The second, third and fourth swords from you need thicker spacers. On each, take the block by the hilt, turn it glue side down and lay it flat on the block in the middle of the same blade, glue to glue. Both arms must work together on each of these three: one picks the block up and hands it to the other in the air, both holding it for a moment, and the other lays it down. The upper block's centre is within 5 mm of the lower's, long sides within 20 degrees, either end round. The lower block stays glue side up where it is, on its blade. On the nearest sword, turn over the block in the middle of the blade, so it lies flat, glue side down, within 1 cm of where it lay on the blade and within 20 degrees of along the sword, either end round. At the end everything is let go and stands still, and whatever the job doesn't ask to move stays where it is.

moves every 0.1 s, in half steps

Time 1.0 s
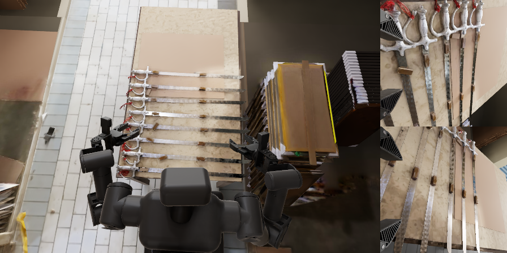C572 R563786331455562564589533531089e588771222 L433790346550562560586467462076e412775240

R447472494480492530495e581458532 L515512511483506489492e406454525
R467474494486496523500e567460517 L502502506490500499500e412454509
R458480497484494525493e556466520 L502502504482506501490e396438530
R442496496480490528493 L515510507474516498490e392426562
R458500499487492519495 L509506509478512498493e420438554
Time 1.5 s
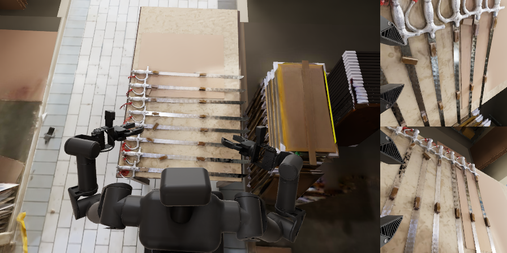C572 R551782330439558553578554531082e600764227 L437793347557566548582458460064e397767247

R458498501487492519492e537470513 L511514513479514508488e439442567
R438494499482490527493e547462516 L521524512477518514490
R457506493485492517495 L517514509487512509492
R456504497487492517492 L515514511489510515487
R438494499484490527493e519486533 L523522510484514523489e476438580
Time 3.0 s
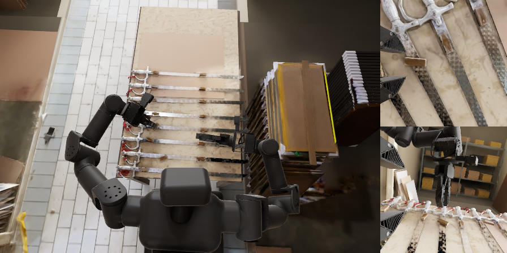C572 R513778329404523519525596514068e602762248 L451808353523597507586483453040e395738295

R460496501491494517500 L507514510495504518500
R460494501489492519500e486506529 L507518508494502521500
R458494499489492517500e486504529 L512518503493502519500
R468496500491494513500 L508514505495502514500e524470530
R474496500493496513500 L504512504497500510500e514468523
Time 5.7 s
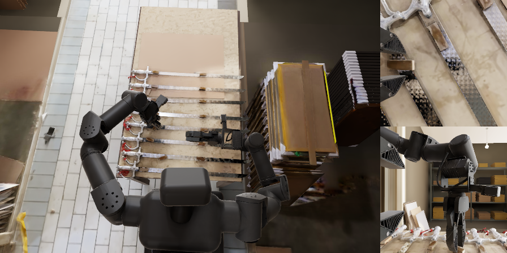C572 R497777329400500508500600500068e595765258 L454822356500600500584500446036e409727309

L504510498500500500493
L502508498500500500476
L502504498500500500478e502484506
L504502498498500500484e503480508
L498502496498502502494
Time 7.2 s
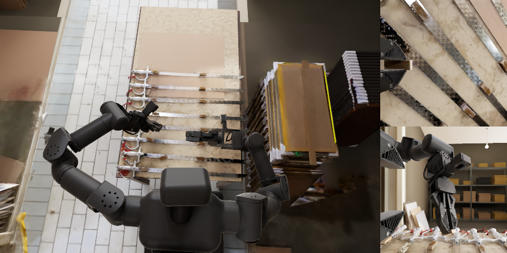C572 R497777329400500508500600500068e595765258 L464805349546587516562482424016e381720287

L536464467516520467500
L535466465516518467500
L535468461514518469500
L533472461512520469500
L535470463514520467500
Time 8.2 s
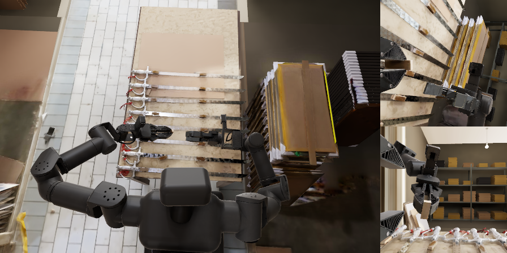C572 R497777329400500508500600500068e595765258 L481786335591540513521484403016e373722270

L538472467512520467500
L538472471512520469500
L534472477514520469500
L533474479514518467500
L523484486514518467500
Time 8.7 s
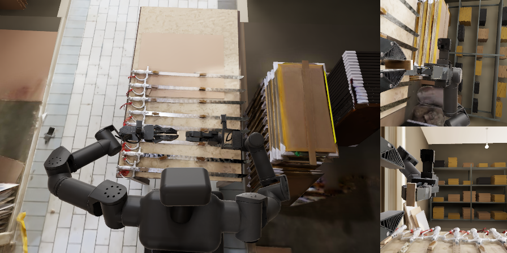C572 R497777329400500508500600500068e595765258 L489778331599514501502494400016e377730274

L515492489514520469500
L508500497507510481500e527546510
L504502502502502494500e510522497
hold
L502498498
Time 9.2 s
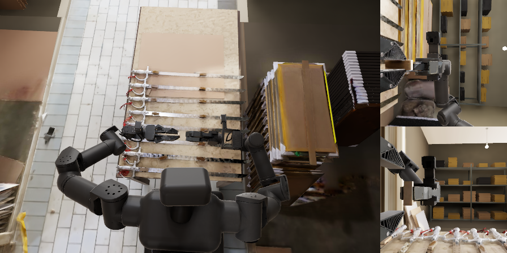C572 R497777329400500508500600500068e595765258 L491777330600500494494500400016e382738277

L504498496
L504498496
L502498498
hold
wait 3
R486500501
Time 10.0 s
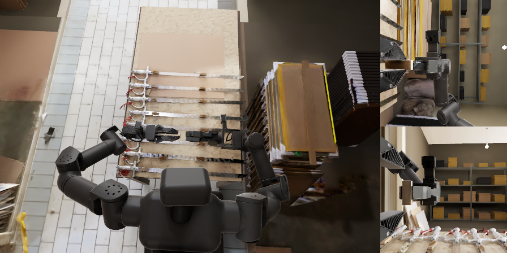C572 R497777329400500508500600500068e595765258 L491777329600500493493500400016e382739277

R472502504
R468500502500498500495
R472498504502498500495
R482498505502500500492
R486498503500500500494
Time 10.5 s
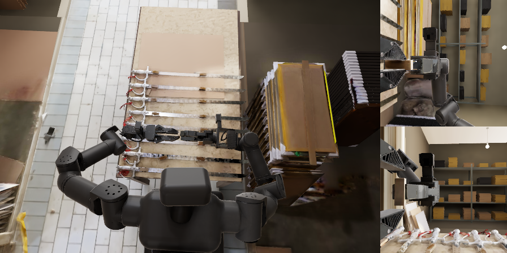C572 R491777330400500507500600500062e591767260 L491777329600500493493500400016e382739277

R494498500500500500474
R496496500500500500476
R500498502502500500483
R500500500502500500493
R500500500500500500493
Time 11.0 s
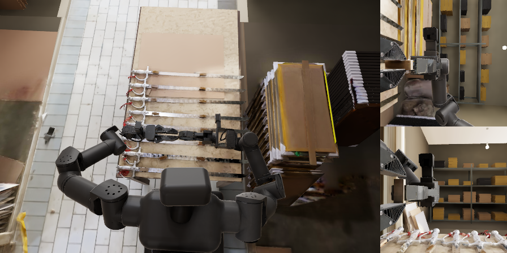C572 R490777330400500507500600500045e591767260 L491777329600500494494500400016e382739277

R500500500500500500493
hold
hold
L500498498500500500521
L500498498500500500521
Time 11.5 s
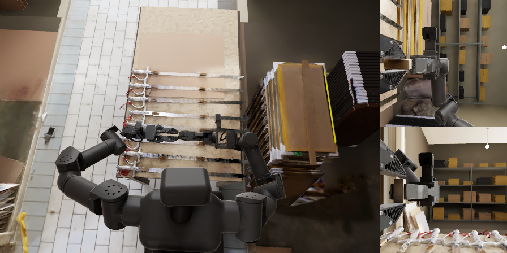C572 R490777330400500507500600500045e591767260 L491777329600500493493500400020e382739277

R510502501499500490490 L488504501503502512520
R518506501499500482490 L476510504504502524510
R533510506500500472504 L463512509506502532500
R539516507499500462500 L454516507509504537500
R543518515499500460490 L449520510509504539500
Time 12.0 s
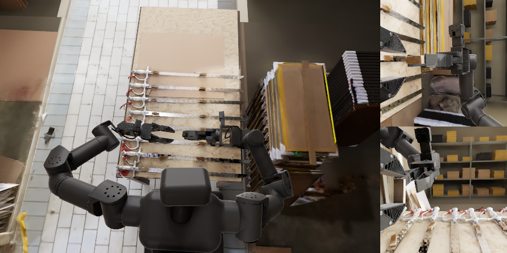C572 R497781331403524508524597498045e598761262 L484781329596525490489502401040e377729275

R541522515499498460490 L451518512509504537500
R540526519499498460504 L451522510509504539500
R538524523499498460500 L451524512509504539500
R536526523497500460490 L451524512509504537500
R534526526499500462490 L453526512509504537500
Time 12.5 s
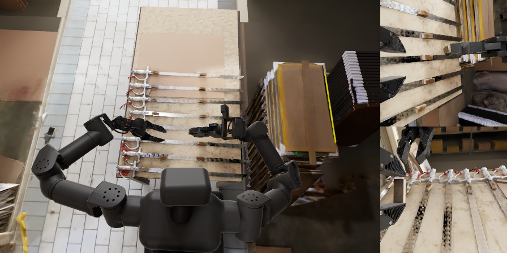C572 R508790336419558506558581495045e603752269 L471789331581558489484504401040e373721273

R532528524499498462504 L455528509509504539500
R530528526497498460500 L455528509509504539500
R528530526497500460490 L457528509509504537500
R526530526499500462490 L457530509509504537500
R526532524499500462504 L460534507507504540500
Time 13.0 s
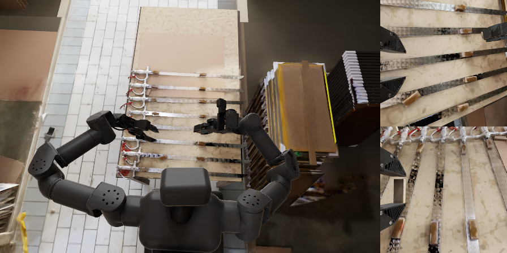C572 R516798342442582504581558494045e601747278 L460796333557582492479505402040e373718274

R524532526497498462500 L464538505507504540500e511516517
R522536524497498460490 L466540505507504538500e514520521
R520534525497500462490 L470540502507504534500
R509520513498500478504 L484524499504504522500
R507518512501500482500e492474527 L490522497501502518500
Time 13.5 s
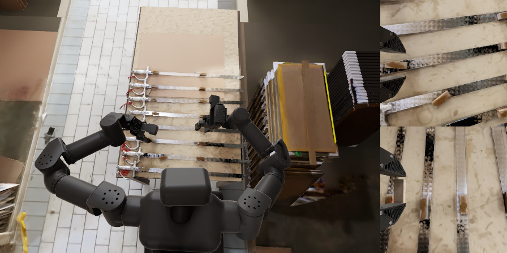C572 R521807347472596502596528493045e592745288 L451806335527596496474503404040e376721279

R511524511500500478490e490468531 L484526501504502522500
R513522511498498478490 L488528499504504520500
R511518509499500482504 L492522499501502516500
R506516506499500484500 L494518498501502514500
R502512502499500486490e490474523 L496516498503502514500
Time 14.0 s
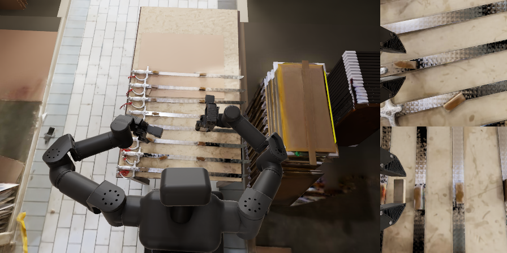C572 R523813348488599501599512493045e588741293 L448811335512599498472502404040e380724284

R500510502499500486490e492466525 L496514498503502514500
R508506505501498486504 L500514496501502512500
R504508504499498488500 L498512498501500512500
R504510504499500488490 L498514498501500512500
R500506502499500490490e491472519 L500510498501502508500
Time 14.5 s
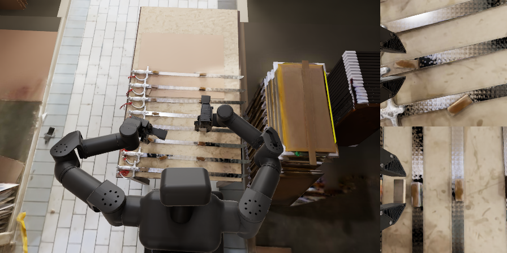C572 R524816349499600500600501493045e585737297 L448814335501600500470500405040e384725289

R500502502500500496504e499472514 L498506498
R506496506 L496502502
R502498502502500500490
hold
R500500500500500500504
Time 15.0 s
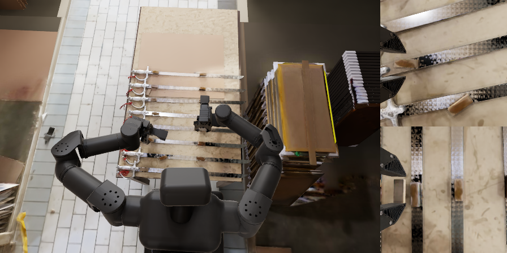C572 R524816349500600501600500494045e585734299 L447814335500600500470500405040e384726289

hold
R500500500500502500490
hold
R500498500500500500504
hold
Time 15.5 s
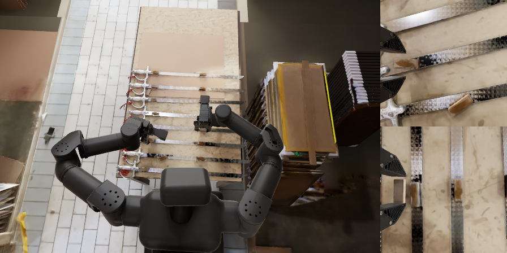C572 R524816349500600501600500493045e585734299 L447814335500600500470500405040e384726289

R502500500500500500490
hold
R500500500500500500504
hold
R500500500500500500490
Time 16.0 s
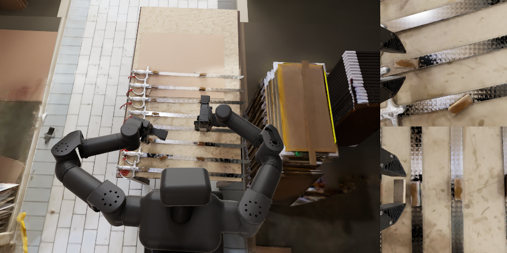C572 R524816349500600501600500493045e585734299 L447814335500600500470500405040e384726289

R500510506500496500490 L500512500
R501522512500492500504 L500526502
R503526516500490500500 L500534500
R503524514500492500490e481484515 L500534500
R503520510e489484513 L500528498500502500495
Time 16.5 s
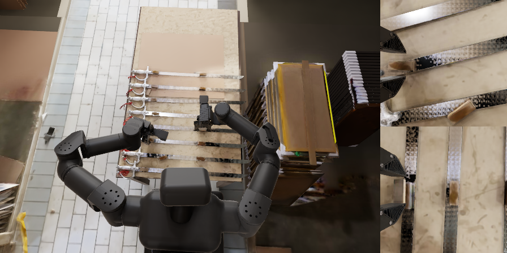C572 R524821352499600500600501499045e582734301 L447820336500600501470501405039e385728290

R506514506500498496504 L500522498500502500495
R504510502 L500516498500500500491
R500508502500500500490 L500512498500500500494
R500506502 L500508498498500500476
R502506500500500500504 L500506498498500500478
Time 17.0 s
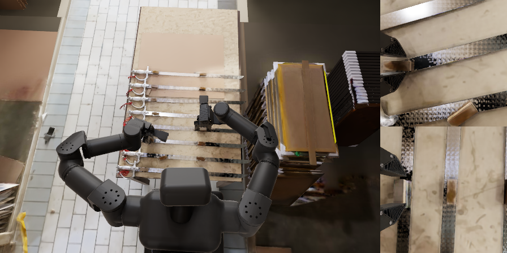C572 R525822352500600500600500500045e581733302 L447823336500600500469500405021e386729290

R500504500500498500517 L500502498500500500484
R502502498500500500516 L500502498500500500494
R500492498501500508514e520486496 L502490498497498488495
R498482498501500518506e535484491 L504478496494496478495
R500462498502502528500 L506458504496494470505
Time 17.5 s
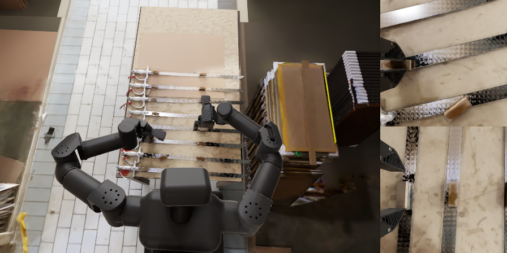C572 R524820352490600501600510500060e586731300 L449821335511599497470500405015e383727286

R493450490501502538500 L518448503495494464500
R489446485501502540500 L526444502495492462500
R486448479501502540500 L532444500495492460500
R482452471501502540500 L536448499495494460500
R482454469501502540500 L536452499493494462500
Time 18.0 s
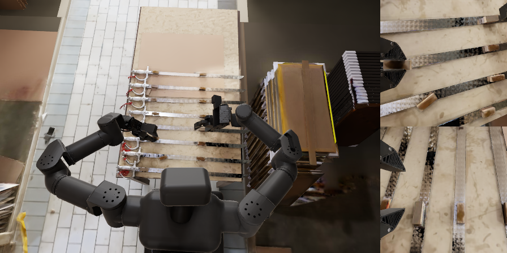C572 R519806347455589502589545499061e601729291 L459807333546589492475504403015e376723277

R477456468501502540500 L540454497493494462500
R477458468503502538500 L542456497493494462500
R477460466501500538505 L542458495493494462500
R475462464501500540505e528522452 L542458495493494462500
R475464466501502540505e524524452 L542460495493494462500e499520486
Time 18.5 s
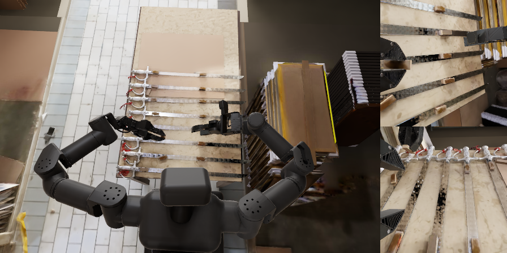C572 R512795339426567504567574499064e610732279 L471795332574566490481505402015e375724274

R471464464499502540500 L544460495493494462500e503526488
R471464466501502538500 L550462492491494461500
R469464466501502538500 L550462492491494461500
R470464468501502538500 L548462494491494461500
R468464472501502540500 L548460494493494462500
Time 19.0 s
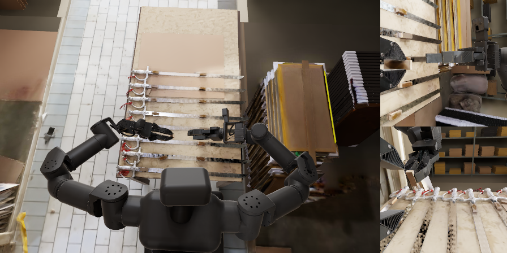C572 R503783332407535506535594500066e614736271 L484784330593535490488504401015e377731273

R468466478499500540500 L544464495493494462500
R471470484499500538500 L538466495491496461500
R479478494501502538500 L526478496491496461500
R486486497501502540500e477546488 L518486497491494461500
R494500500498502522500e483534491 L508498497494496478500
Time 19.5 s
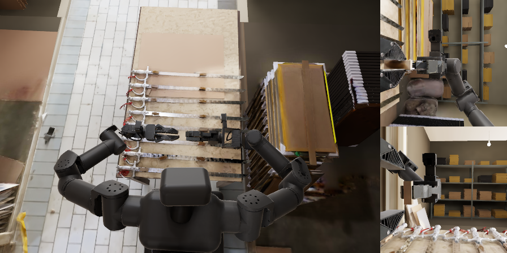C572 R497776329400501507502600501066e611744268 L491776329600501493493501400015e382741273

R498504500496502506500 L502506498
hold
hold
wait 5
R486502501
R470502502
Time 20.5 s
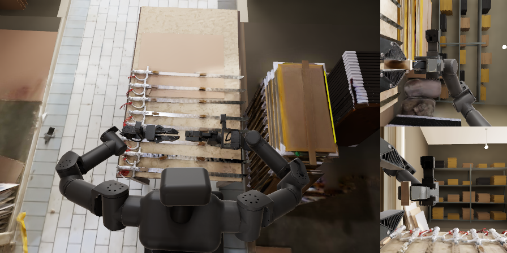C572 R496777330400500508500600500066e609746268 L491777329600500493493500400015e382742273

R464502501
R468502498
R476502500500498500493
R482500499500498500493
R492502501500500498472
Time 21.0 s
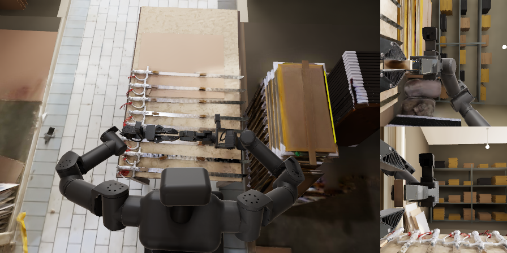C572 R490777330400500507500600500058e606748270 L491777329600500493493501400015e382742273

R498502500500500498475
R500500498502500500483
R498500498500500500493
R498502498500500500493
R500502498500500500493
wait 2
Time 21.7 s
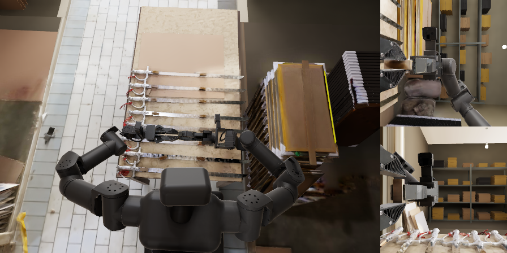C572 R490777330400500508500600500044e607748269 L491777329600500493493501400015e382742273

L500500500500500500521
L498500500500500500521
R508502499500500494490 L490502501498498506521
R514504499499500490490 L484504499499498510510
R526508502498500478490 L472512498498496524505
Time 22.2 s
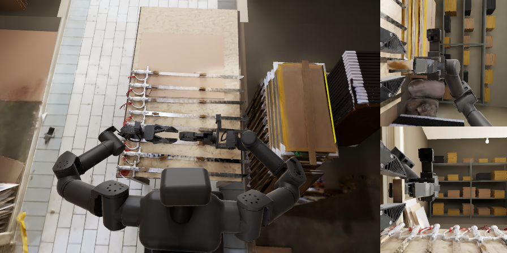C572 R491778329400504508504600500044e608747269 L490777329600503494494500400038e381740273

R534512501497500466490 L465518495495494537500
R538514501499500462490 L463518489497492538500
R536516501499500462490 L467522482497492538500
R536520501497502462490 L470526476495494540500
R534520503497502462490 L470526478495494540500
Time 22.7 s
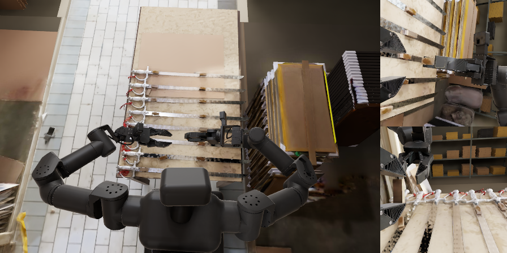C572 R500784329408537508537593496044e614738268 L481784326593537500502493400040e372725266

R532524502497500462490 L474524480497494538500
R530524502497500462490e501490508 L476524480497492538500
R530524502497500462490e497496510 L478526478497492538500
R524522504497500464490 L478526478497494538500
R524524504499500464490 L480526477497494538500
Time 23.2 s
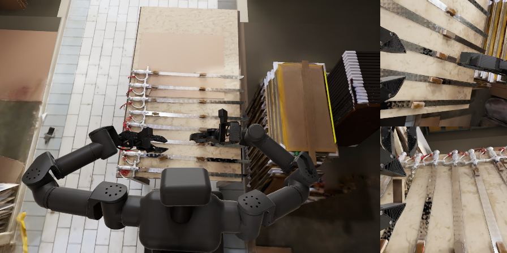C572 R510794329430571506571570492044e614736271 L474794319571571503514491401040e370718265

R522528502499500462490 L484524479497494538500
R520530500497502462490 L488526479497494536500
R518528501497500464490 L489526481497494536500
R518530499495500464490 L489528481497494538500
R516532501495500462490 L493528483497496538500e554564572
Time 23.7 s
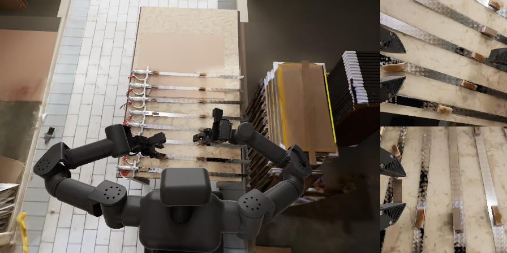C572 R517803329460591504591541490044e609736278 L469803313540591504524493403040e377725277

R514534501497500462490 L495530484497496536500e570574575
R512532503497500464490 L495532486496494532500
R506520502498500478490 L498520494498496520500
R502518504499500482504 L498518498497496518500e538496547
R510522505498502478500 L492524497498496522500e538478553
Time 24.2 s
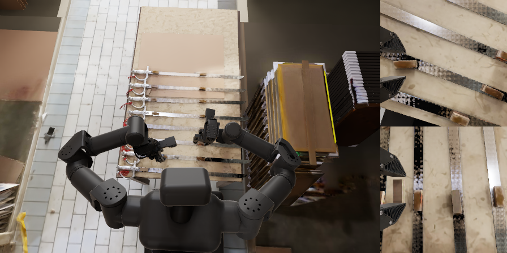C572 R520810329484599502598516489044e601739285 L468809310517598502529497404040e391734292

R504520502498500480490e476486530 L492524497496496522500
R504516502499500484490e482478529 L492518499497496518500
R504510506499500488490 L494516500499498512500
R504510504499500492490 L496514500499498510500e514470525
R502510502499500492490 L498514500499498508500e514464527
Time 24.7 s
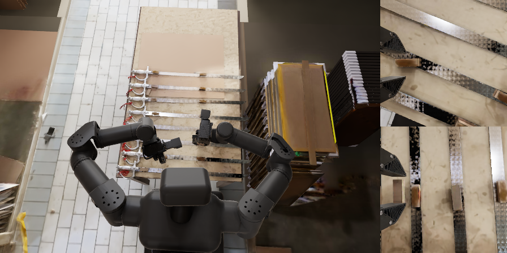C572 R521814329495600500599505489044e596737291 L467814309505600500532499405040e397730301

R504510502499500492504e490474523 L494512502501500510500
R502510504499500492490e490466527 L494512500501498510500
R507504508501500492493 L496508500
R502502504502500498493 L496504502e505482510
R502500502500502500493 Le503482508
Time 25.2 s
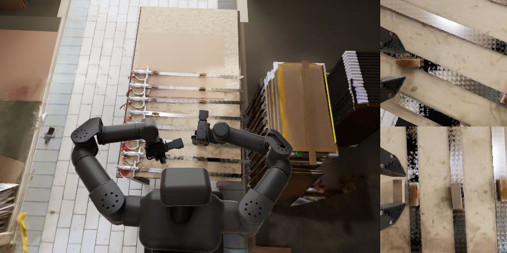C572 R521816329500600500599500489044e594733294 L467816309501600500533500405040e400726304

L496500502
hold
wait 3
R503510508 L500512502
R503520514 L500526502498496500500
R503526512 L502532500
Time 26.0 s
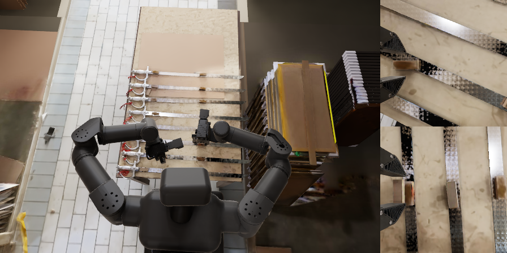C572 R521818331500600501599500488044e594733294 L466819309500600500533500406040e400726304

R503528508e491488513 L502530502500496500500e504498504
R502524504e493484513 L502524500500496500495e504492506
R504516504 L496518500500500502495
R502510502 L500514500500500500491
R500508500 L502510498500500500494
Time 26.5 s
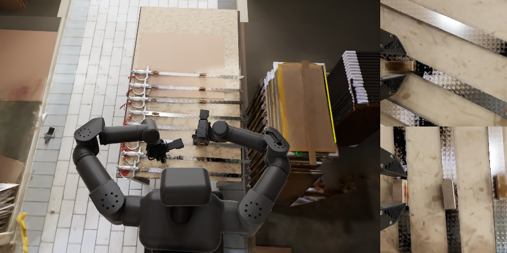C572 R522822332500600500599500488044e593732296 L467824310500600501535501406033e401726305

R500506498 L500508496498500500476
R500506496e497484508 L500506498500500500478e503484508
R500504498500500500516e497480510 L500502498500500500484e503480508
R500500500500498498516 L498500498500500500494
R498492498500498504514 L500490500500502496495
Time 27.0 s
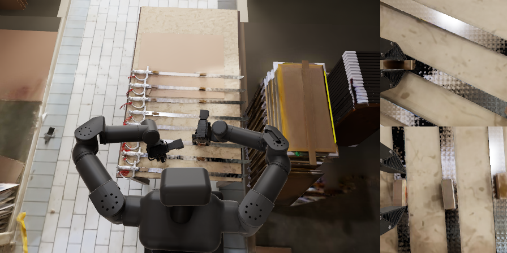C572 R522822332500600500599500488056e593729296 L467824310501600500535500406015e400724305

R498484498501500510506 L500480502501502490495
R498472498502500524500 L505466508504504476505
R492460497503498536500 L509456511505506465500
R496456498505500538500 L513450513507508461500
R492454497505500538500 L517450515507508459500
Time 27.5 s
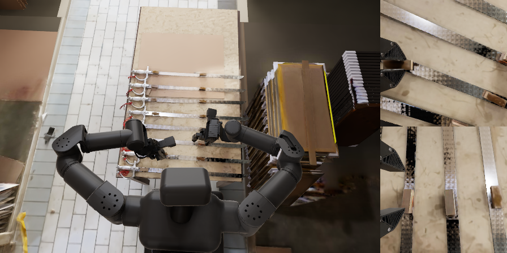C572 R519814332473596503596527489060e604726289 L469815312527596503528496404015e386720292

R490456495503500538500 L517450515505508460500
R488456495503500538500 L517452517505508462500
R485458493503500540505 L519456519505508462500
R483458493503498540505 L519458517505508462500
R481460493503498538500 L517462517505506462500
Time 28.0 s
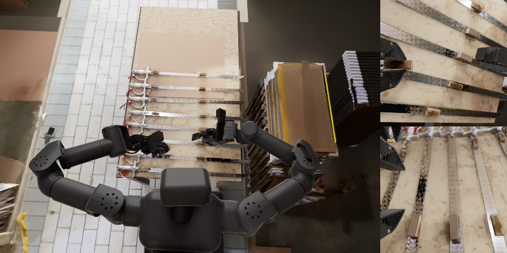C572 R514802331440580505580560492063e614724279 L475802318560580505518493402015e373716275

R482462497503500536500 L517464519503506462500
R482464495503500538500 L519464519503508462500
R479464494503500538500e512516471 L520464523505508462500
R479466494503500538500e508520475 L520466521505508462500
R475464494501500540500 L520466521503508464500
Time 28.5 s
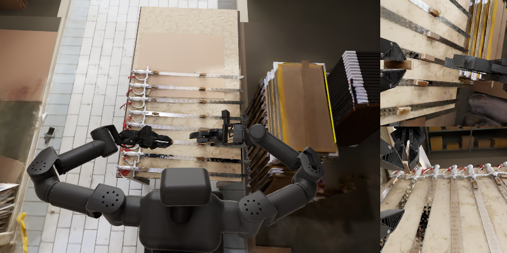C572 R508791330416553507553585495064e617726273 L481791324584554503508493401015e372718270

R475466494501500538500 L525466516503508464500
R474466496503500538500 L527464518505508462500
R473468494503500538500 L527466514505508462500
R471468494501498538500 L527466512503508462500
R472470496501498538500 L527470506503510462500e528556524
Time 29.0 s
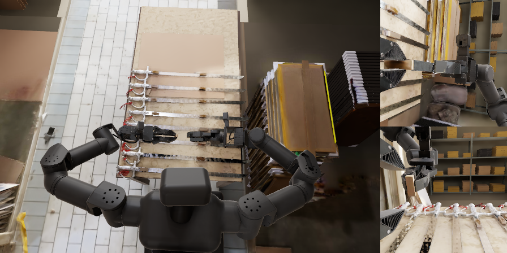C572 R501781329403524508524597498064e616731271 L487781329597524499500496400015e376724276

R474474498503500538500 L524474504505510462500e534564524
R482484497502500530500 L518480503504506468500
R488492499500500522500 L514488499502506476500
R494496500501500512500 L508492499503504488500
L504498500
